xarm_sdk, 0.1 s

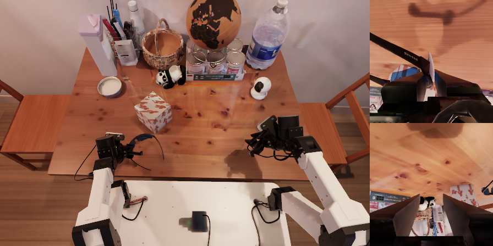R 225 -193 162, 42 50 -76, -68 72 10, 35. L 215 302 57, 64 -14 -76, 10 99 -10, 8. Camera -138 40 942, 48 3 -88, 4 -100 -1
right.set_servo_cartesian([224.6, -192.8, 162.5, 172.8, 39.9, -141.3])
right.set_gripper_position(340)
left.set_servo_cartesian([215.3, 302.2, 57.0, -172.5, 40.2, 178.8])
left.set_gripper_position(83)

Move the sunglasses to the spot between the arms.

right.set_servo_cartesian([224.6, -192.8, 162.4, 172.7, 39.9, -141.3])
right.set_gripper_position(342)
left.set_servo_cartesian([214.4, 268.9, 65.3, -172.3, 39.8, 175.5])
left.set_gripper_position(0)
